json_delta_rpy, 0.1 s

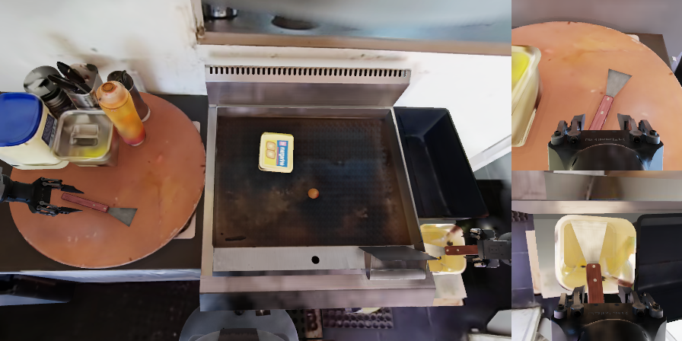R 280 -638 94, 18 -13 -97, 98 -3 19, 52. L 423 452 85, 7 -64 -76, -99 -10 0, 52. Camera 149 0 965, 39 -5 -92, -2 -100 5

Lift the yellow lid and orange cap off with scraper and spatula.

{"right": {"position": {"x": 1.0, "y": 1.5, "z": -6.9}, "rotation": {"roll": -0.3, "pitch": 2.0, "yaw": -0.6}, "grip": 0.50}, "left": {"position": {"x": -0.1, "y": -5.5, "z": -8.3}, "rotation": {"roll": -0.5, "pitch": -0.2, "yaw": -2.0}, "grip": 0.50}}
